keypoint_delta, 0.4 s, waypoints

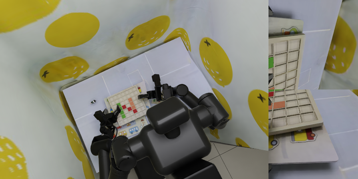R 60 1345 236, -65 76 -2, 75 64 16, 92. L -150 1340 165, 9 56 82, 87 -45 21, 92. Camera 1410, 0 98 21, 100 0 0

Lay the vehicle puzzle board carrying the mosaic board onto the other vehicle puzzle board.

R481499434496485494478491491 L491498442481499507494498497
